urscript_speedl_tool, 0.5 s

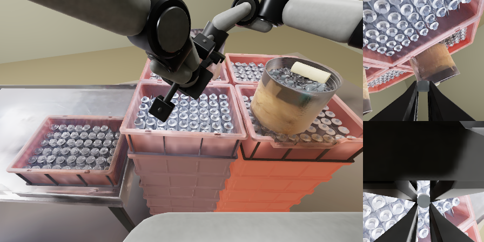R 20 260 417, -49 85 -20, -83 -39 41, 13. L 10 260 395, 3 69 72, -83 -39 40, 14. Base. Camera 1432, 0 71 70, 100 0 0

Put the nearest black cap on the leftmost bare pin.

speedl(in_tool([0.000, 0.000, 0.000, 0.00, 0.00, 0.00]), a=5) # right
rq_move(186) # right
speedl(in_tool([0.000, 0.000, 0.000, 0.00, 0.00, 0.00]), a=5) # left
rq_move(233) # left
set_base([0.000, 0.000, 0.000])
